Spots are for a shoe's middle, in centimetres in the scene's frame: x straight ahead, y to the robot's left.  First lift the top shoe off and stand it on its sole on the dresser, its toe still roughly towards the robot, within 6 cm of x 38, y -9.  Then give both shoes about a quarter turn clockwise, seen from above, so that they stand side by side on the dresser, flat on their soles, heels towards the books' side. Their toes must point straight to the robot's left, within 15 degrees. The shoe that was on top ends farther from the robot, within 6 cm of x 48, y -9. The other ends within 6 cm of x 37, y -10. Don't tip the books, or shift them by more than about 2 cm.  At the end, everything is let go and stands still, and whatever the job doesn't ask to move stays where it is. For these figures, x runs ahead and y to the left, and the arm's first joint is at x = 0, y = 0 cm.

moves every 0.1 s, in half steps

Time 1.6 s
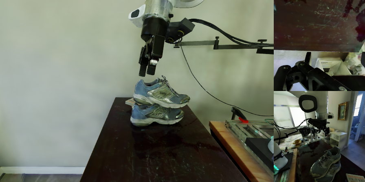C519 R506526357481593469521473406089e624418345

R507500530504502495460
R516500560508504494460
R521500586511506490460
R525498602513508486469
R525496607515508485478
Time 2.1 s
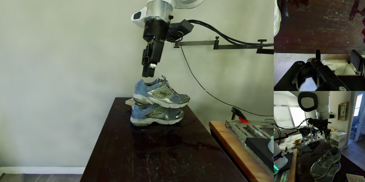C519 R508527367482595474518477404054e623418345

R525496607514508484487
R518496581510506485500
R518496581510506485500
R519496587512506485500
R523496599514508484500
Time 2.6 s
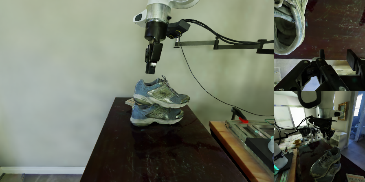C519 R512527382487597481514483402045e621418346

R520496580511506487500
R519498583510508485500
R522500588512508485500
R523500594512508485500
R521500582510506485500
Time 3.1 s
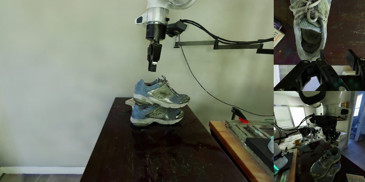C519 R516527396492599488509489401045e617419347

R518502572509506486500
R515504562510504488500
R514506556508504489500
R514506552508502489500
R511504546506502490500
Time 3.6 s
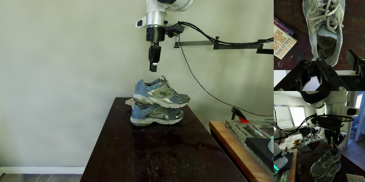C519 R518529405496600492506492400045e613419348

R511502542507502492500
R509500538505502493500
R510498536505502493500
R510498536505502493500
R510498536505502493500
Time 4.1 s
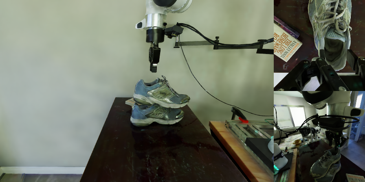C519 R518530409498600494504494400045e611420349

R509498529505500493500
R508496523503500494500
R506494520503500494500
R507494517
R507492517
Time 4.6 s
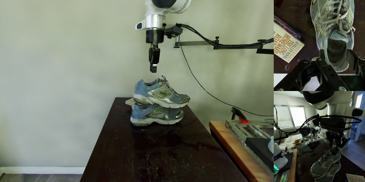C519 R519531411499600495504495400045e610420349

R506492515
R505494513
R505496509
R502500504
hold
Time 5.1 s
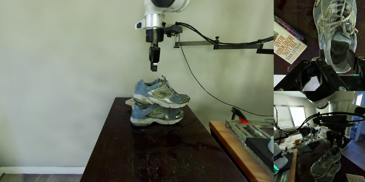C519 R519530413501600496504496400045e609420350

hold
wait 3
R489526501501498502500
R480556504501496502500
R470582507501494502500
R464600505502494504500
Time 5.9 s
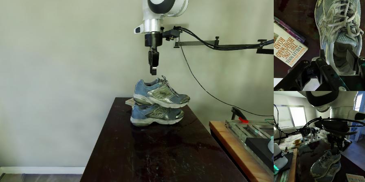C519 R519536414503600497504496400045e604421350

R463608499500494504500
R469584496498496505500
R474570493497496508500
R475556495498498510500
R479536495498498510460
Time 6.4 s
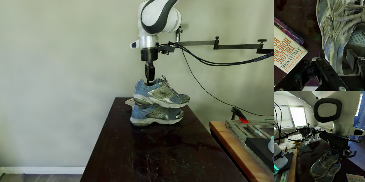C519 R516550414505600497505497400044e594425352

R484522495498498510460
R486510494498498510460
R486504494497498511467
R486504494497498511476
R486504494497498511485
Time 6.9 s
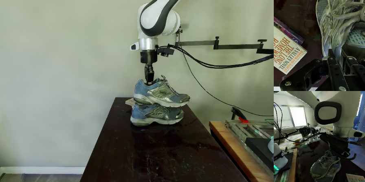C519 R515552414504600496506496400014e592425352

R488504495498498510486
R490502498499498507486
R493502499501500506486
R493502499
R495502498
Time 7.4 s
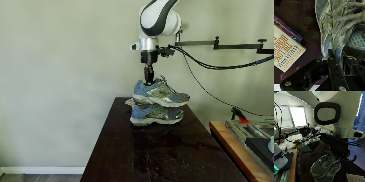C519 R514552413502600495507495400014e593425352

R495502498
R495502498
R495486498
R496472500
R496452500
R498432496
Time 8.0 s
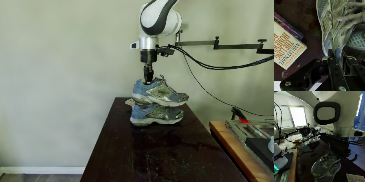C519 R513551414499600496507496400014e593425352

R502436495
R508448494
R516464492498502492490
R519476492500502491490
R519480492499502489490
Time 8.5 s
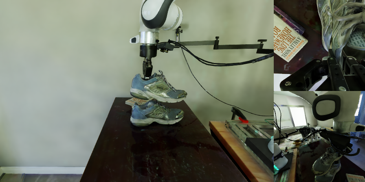C519 R512546414497600496507497400014e596424351

R520480494499502489490
R515482494500500491490
R510484497
R505492497
R504498498
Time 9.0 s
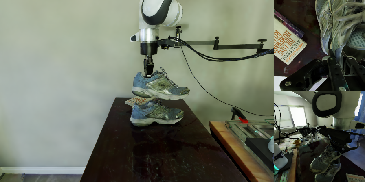C519 R513543413500600496507496400014e598423351

hold
R501504502
R501504502
R501504502
R501504502
R501504502
R501504502
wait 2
R503506471501502497490
R503506442504506495490
R504506418505508493490
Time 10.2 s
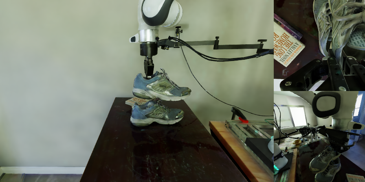C519 R514544410504600497505497400014e598423350

R506506400506508494490
R507506394504510495490
R512508394505510497490
R511504422504508500490
R509516427504508500490
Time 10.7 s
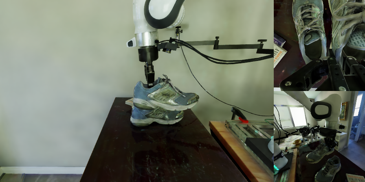C519 R515547393510599500501500400014e601422347

R508526430504508500490
R506540422504508500490
R503532437504506503490
R501546445504504503490
R498558454504504503490
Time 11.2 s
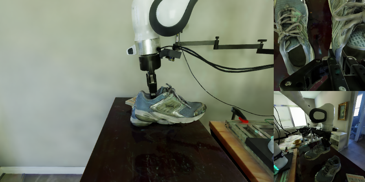C519 R517554381513599502497502400014e600422345

R499574455505506502490
R497564465505504502490
R495572473
R492570481
R491568487
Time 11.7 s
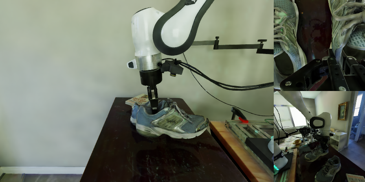C519 R518566375515599504496505400014e594424344

R492562489500504504490
R491550487499504503490
R489542488497506504490
R489536488497506506490
R487530489497506506490
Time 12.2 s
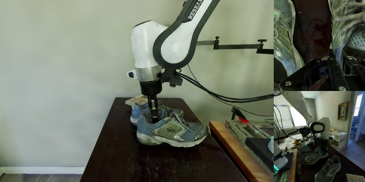C519 R518574375516599506496506400014e588426343

R487528489497504506490
R487528489497504506490
R487528489497504506490
R488528490496504505490
R489522492496504505490
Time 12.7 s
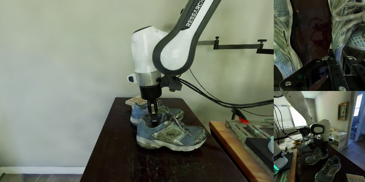C519 R518577375516599506496507400014e585428343

R489516492496504505490
R486512491497504506490
R486512491497504506490
R486512491497504506490
R486512491497504506490
R486512491497502506490
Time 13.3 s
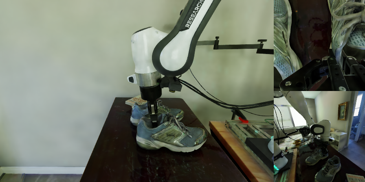C519 R518578374515599505495506400014e584428343

R489512492496502505490
R492510493
R494508497
R494508494
R494506494
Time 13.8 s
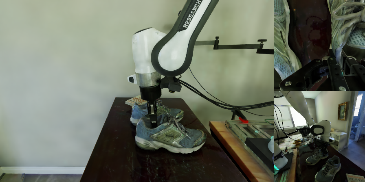C519 R517578374514599503494504400014e584428343

R494506494
R494506494
R494506494
R494506494
R494506494
R494506494
R494506494
R494506494501498502532
R494506494501498502532
R494506494501500502531
